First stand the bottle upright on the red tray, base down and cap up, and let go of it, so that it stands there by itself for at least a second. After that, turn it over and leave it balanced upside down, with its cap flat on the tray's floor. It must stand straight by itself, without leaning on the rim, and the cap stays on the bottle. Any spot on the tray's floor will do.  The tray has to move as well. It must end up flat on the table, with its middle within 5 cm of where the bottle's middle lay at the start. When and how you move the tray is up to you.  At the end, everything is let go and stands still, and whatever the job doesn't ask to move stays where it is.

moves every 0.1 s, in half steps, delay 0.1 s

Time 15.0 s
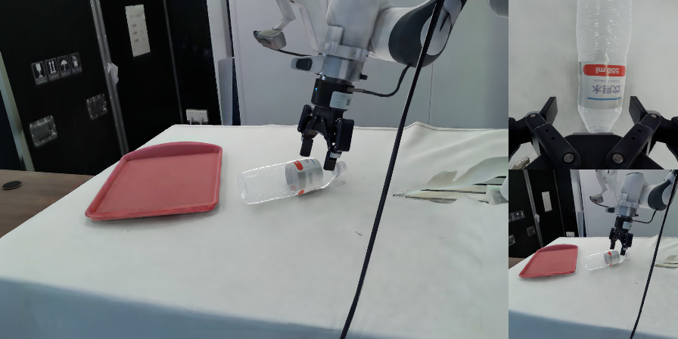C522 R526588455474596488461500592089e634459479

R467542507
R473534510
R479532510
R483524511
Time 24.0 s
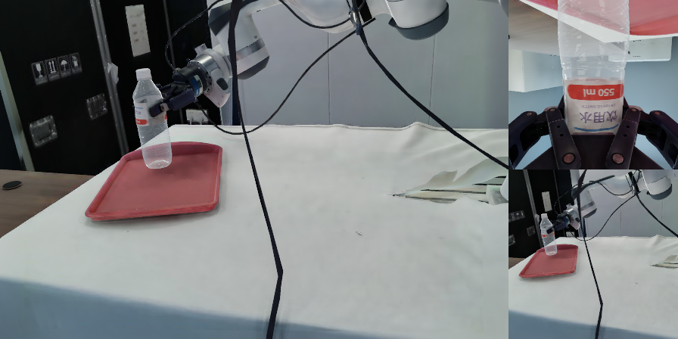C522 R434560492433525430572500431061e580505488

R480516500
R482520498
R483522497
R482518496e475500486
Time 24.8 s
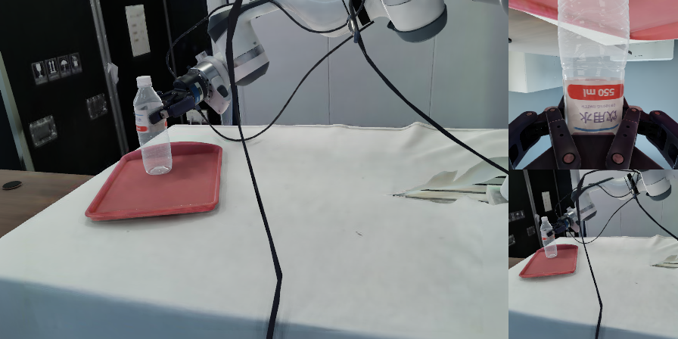C522 R434564492432524430572499430061e579507487

R486498497
R490500496
R493500496
hold
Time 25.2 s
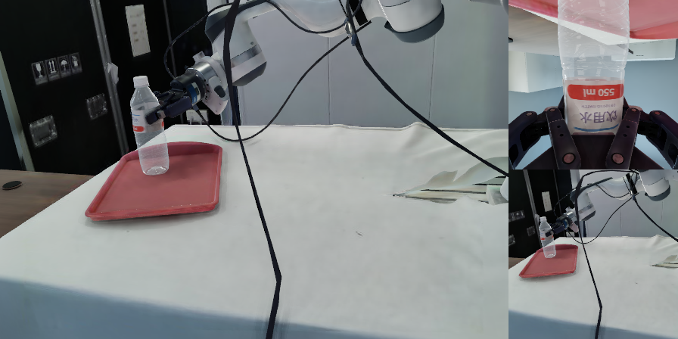C522 R432564492432525431571499430061e577507486

hold
R504498501
R507500501
R506500500
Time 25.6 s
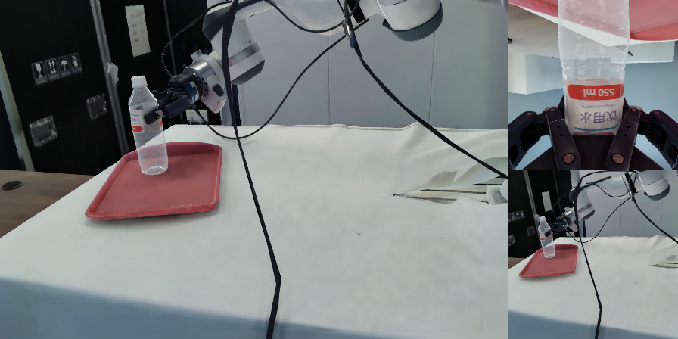C522 R431564492433526431572500430061e576506485

R504500499
hold
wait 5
R501500496
R500500497500500500528
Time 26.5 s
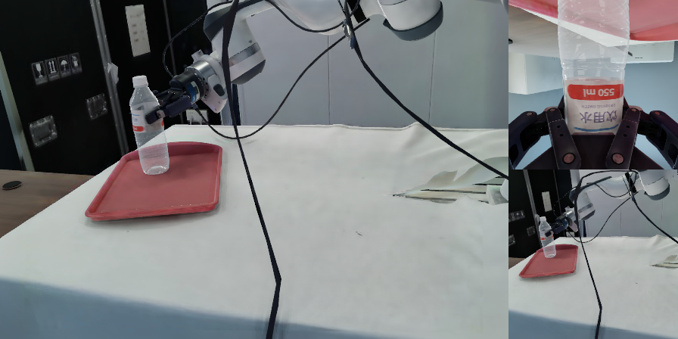C522 R432564492433526431572499430061e576506486

R500500497500500500528
R499498499500500500528
R499498499500500500519
R499498501501500501506
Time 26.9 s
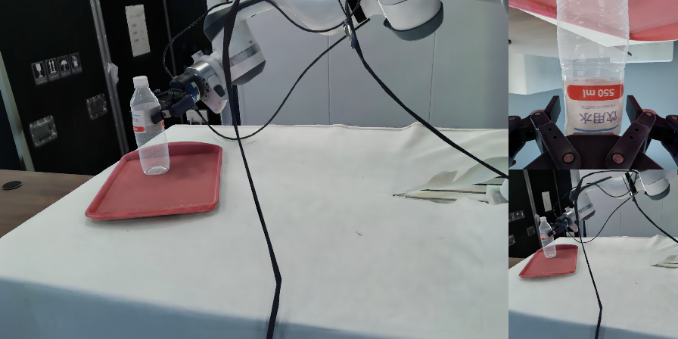C522 R432564491433526430572499431086e577506486

hold
hold
hold
hold
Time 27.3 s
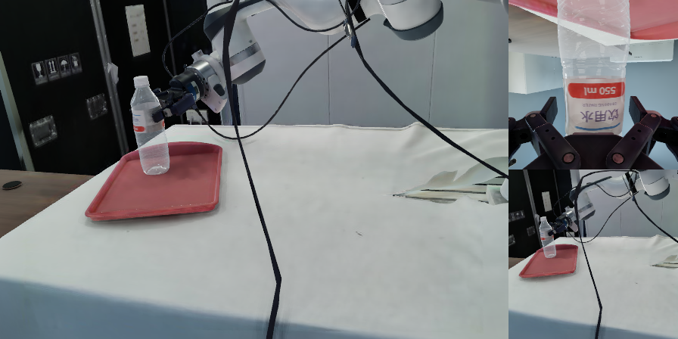C522 R432563491433525430572499430089e577506486

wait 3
R508498511
R518494521
R541486544
R563478561
R586476570507492496500
R601478571513486493500
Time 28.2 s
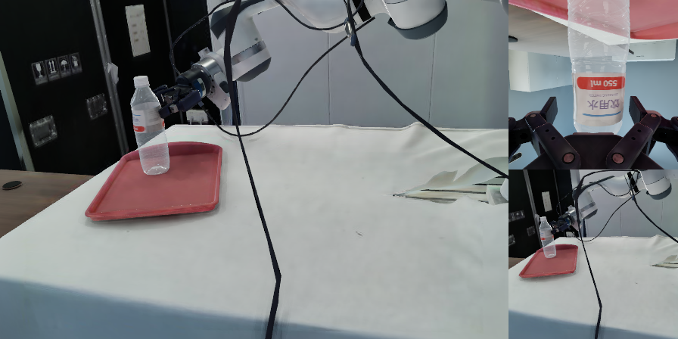C522 R436562498432525431571500430089e580505487

R593494546524476487500
R578512519534470483500
R558528496543464481500
R543534486545462481500
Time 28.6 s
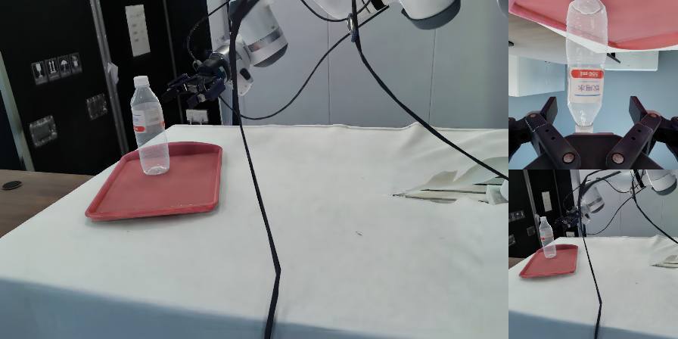C522 R451561506440533428578504437089e585501490

R538536485547462479500
R538534490547462479500
R542534497547462479500
R547530502547462479500
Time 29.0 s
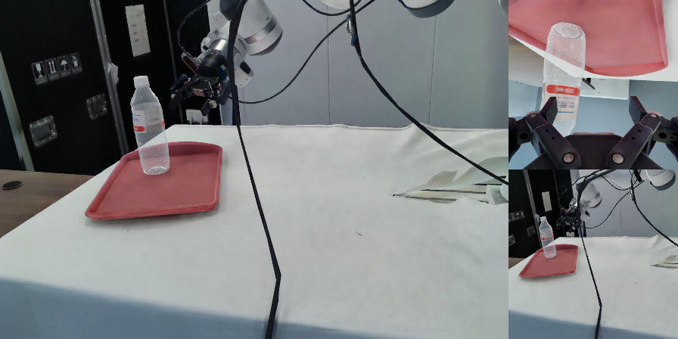C522 R457566502457553427588509454089e582495488

R548528506545462481500
R549528505545462481500
R551526503545462481500
R552528499547462479500
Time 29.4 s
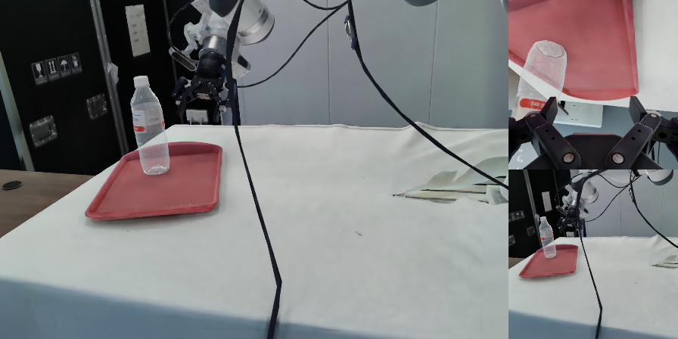C522 R463572501474570434596510473089e579490485

R557526498547460479500
R558524496547460479500
R551542489541466482500
R543560483535474485500
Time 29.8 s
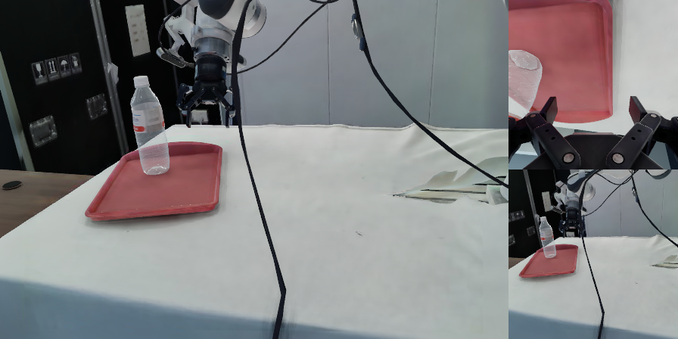C522 R470577499492584446600505494089e576484482

R530572479527484490500
R521576476518490493500
R514564483513496496500
R509548492509498497500
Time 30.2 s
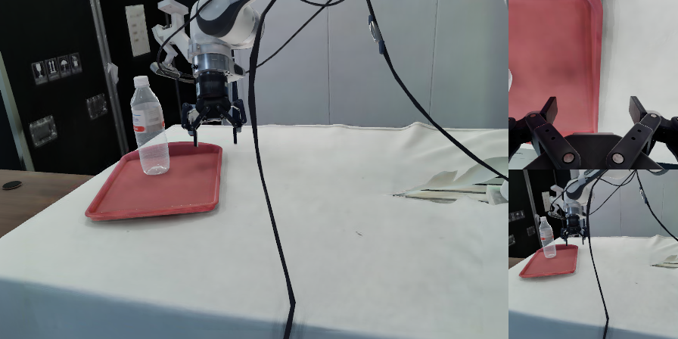C522 R474588493501589454600501503089e575481480

R500532500507500499500
R496526504507500499500
R491516508507500499500
R489510511507502499500
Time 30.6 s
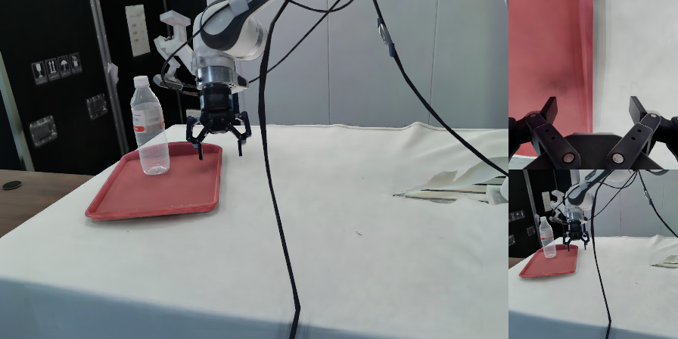C522 R476594490502589455600500504089e575481480

R487506513506502500500
R486504514506502500500
R487504515506502500500
R487504515506502500500
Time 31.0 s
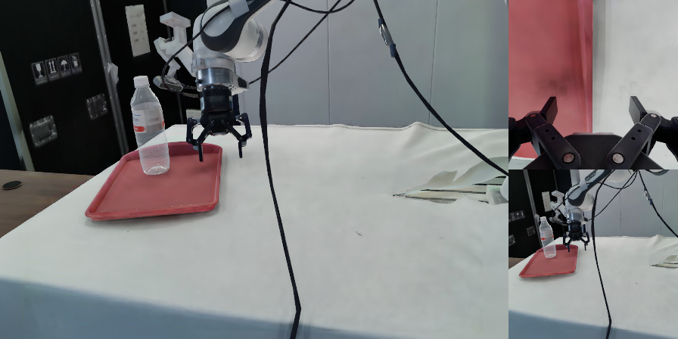C522 R476595490502589455600500504089e575481480

R487502513
R490500510
R490498507
R493498507
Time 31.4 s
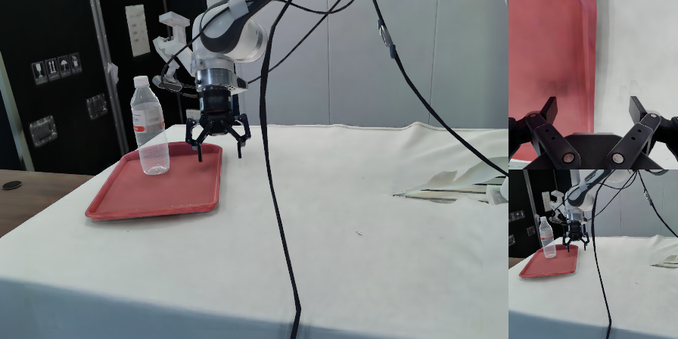C522 R475595491502590457600500504089e575482480

R496500504
hold
hold
R503502497
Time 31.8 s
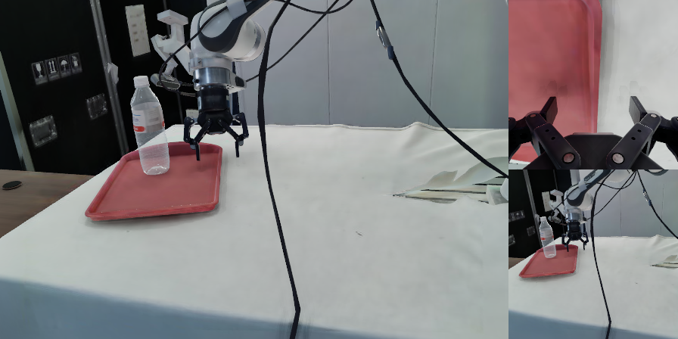C522 R474595492501591458600500503089e574482480

hold
hold
hold
R503496500
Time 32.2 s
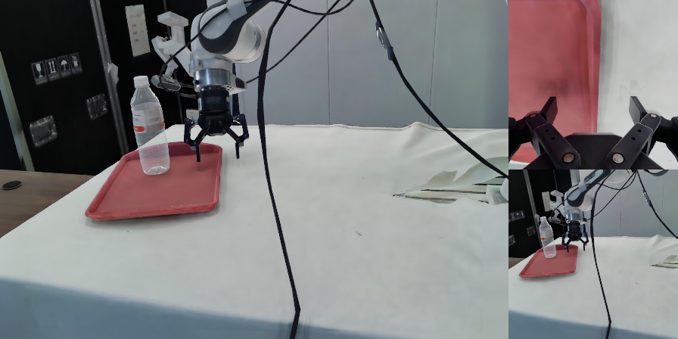C522 R474595492501591458600500503089e574482480

R501496499
hold
hold
hold
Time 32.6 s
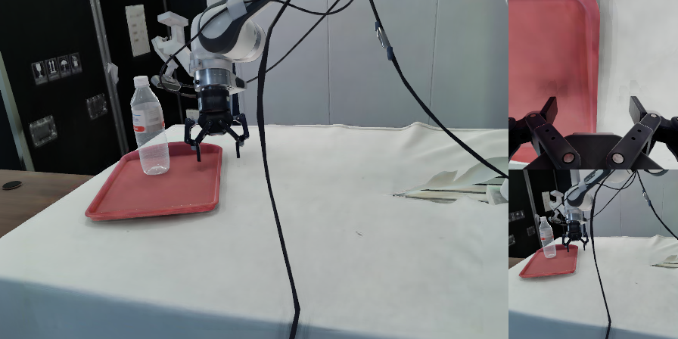C522 R475595492502590457600500503089e574482480

R500498497500500500460
R499498499500500500460
R500498500500500500460
R500498500500500500460
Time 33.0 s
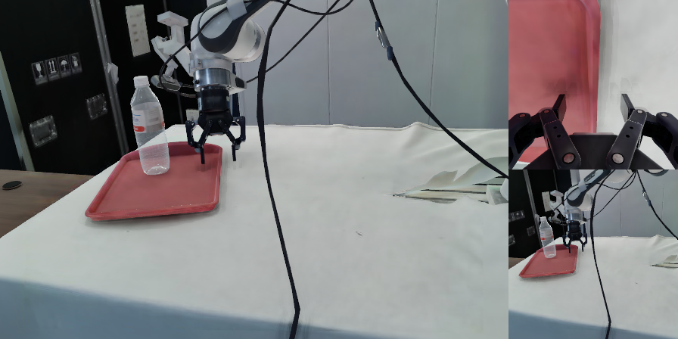C522 R475595492502590457600500503063e574482480

R501498501500500500460
R501500501500500500460
R501500501500500500471
R501500501500500500486
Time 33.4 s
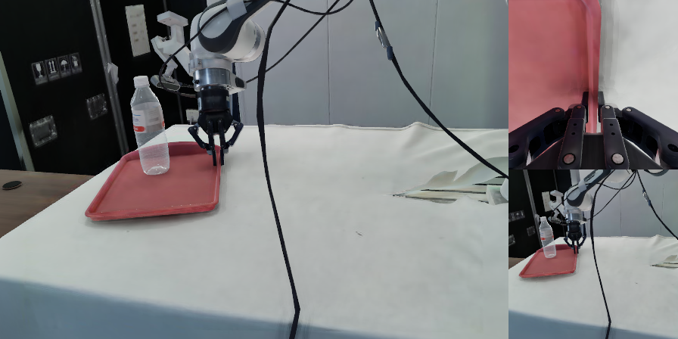C522 R475595492502590457600500503012e574482480

R500500500500500500491
R500500500500500500491
R500500500500500500491
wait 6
R500494500
R500490500
R509488497
R517488494
R533488488500502500491
R548490481
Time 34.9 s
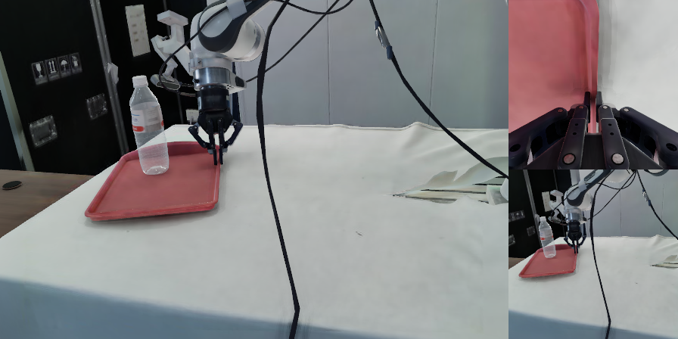C522 R474595492501590457600500503010e575482480

R570492471501504499491
R585494464503506500491
R604494454504506499491
R618494449504506499491
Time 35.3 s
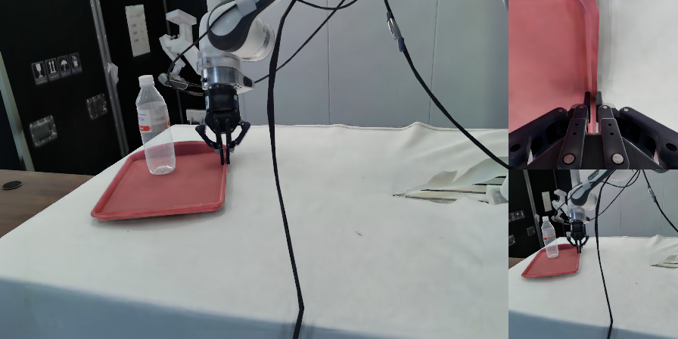C522 R480594490500590456600501501010e580478482

R629492446503508497491
R633492444503508497491
R635492443503508497491
R635492443503510497491
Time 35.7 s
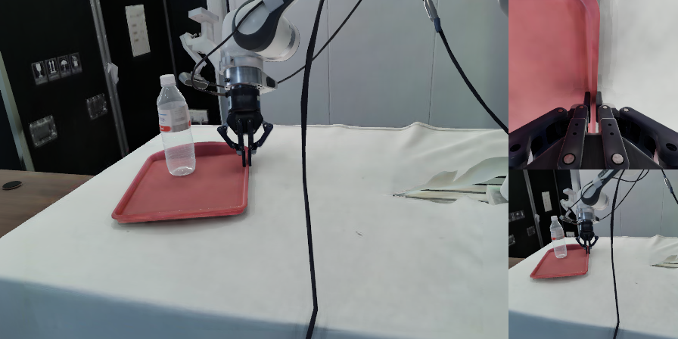C522 R493594484498590456600501499009e590469482

R633492442503510497491
R632492443503512497491
R632490443503512497491
R632490443503512497491
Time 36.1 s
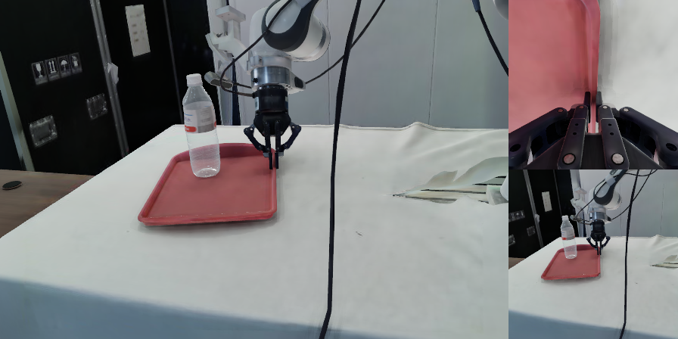C522 R508594478497590456600501496009e600461480

R632490446504512496491
R633490447504510496491
R632492449504510496491
R632492451504508499491
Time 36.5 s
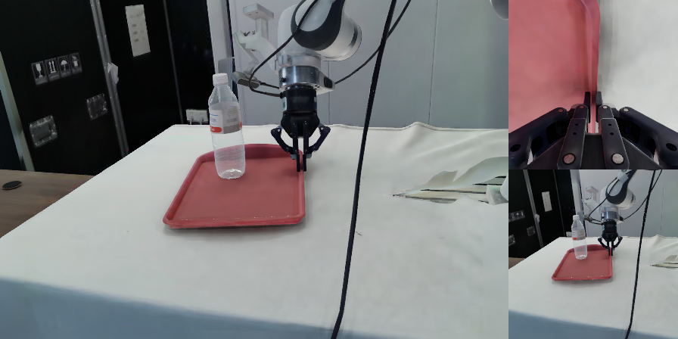C522 R523594471496590456600500491009e608453476

R625494456504508499491
R618494460504508499491
R605496467506506497491
R594496470507506499491
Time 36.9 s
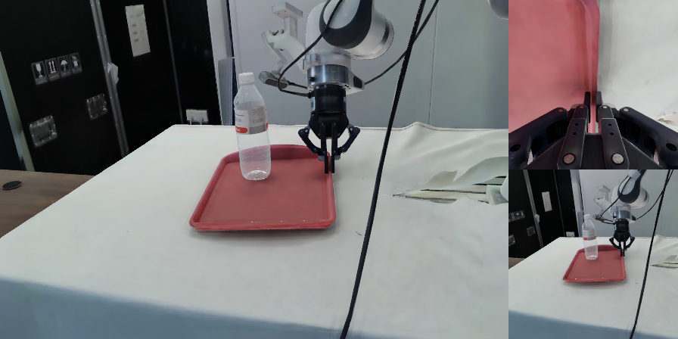C522 R536593464494589455599500487009e616447472

R578502477507504499491
R567508482507504499491
R552510490506502497491
R540506495506502497491
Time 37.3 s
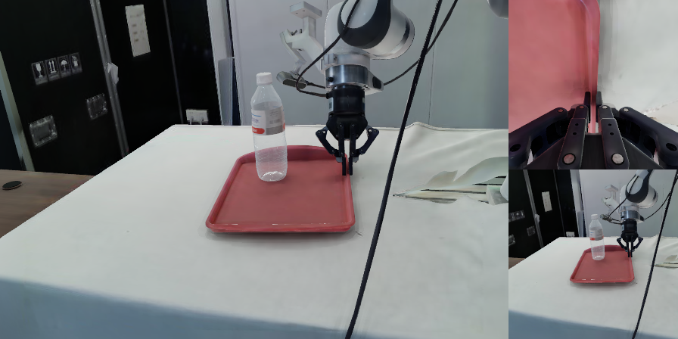C522 R544594461493589456599500485009e619444468

R534504500506500497491
R533504502506500497491
R533504502506500497491
R533504502506500497491
R533502502506500497491
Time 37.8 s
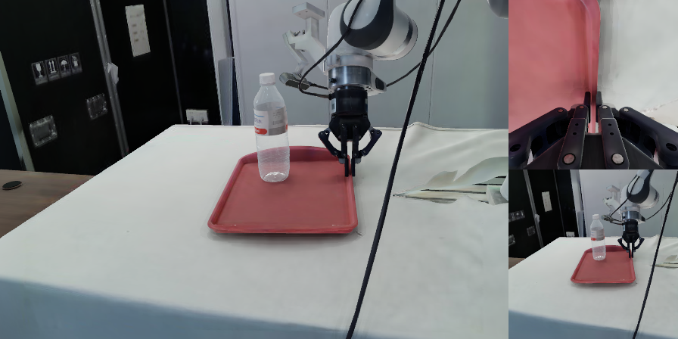C522 R545594460493589456599501485009e619444468

R527502504506500497491
R517500509506500497491
R507498510
R500498508
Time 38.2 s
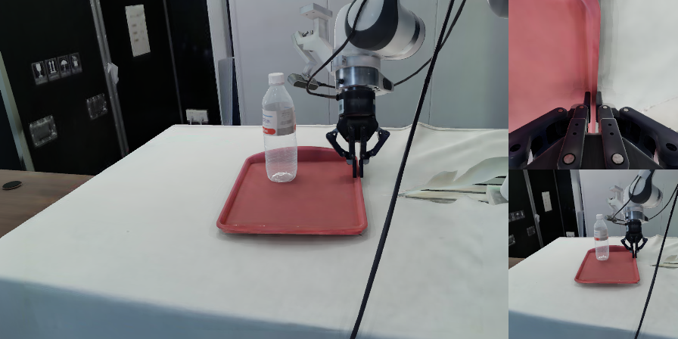C522 R549595460494590457599500485009e618441465

R494498506
R490500501
R492500500
R490500499
R490500499
R492500500
R492500500
R492500500
R492500500
R492500500499502501540
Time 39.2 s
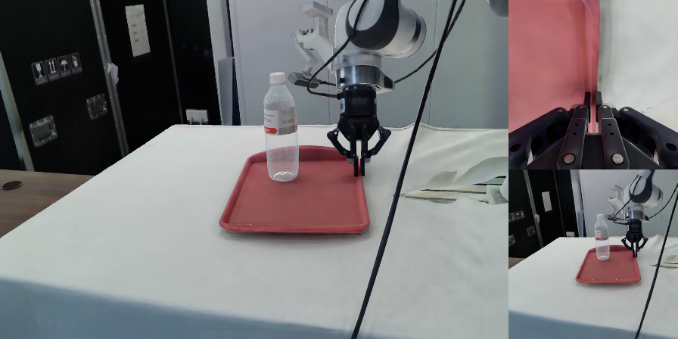C522 R550594461494591459599499485009e618440464

R494500500499502501540
R494500500499502501540
R496498499499502501540
R497486508499502501540
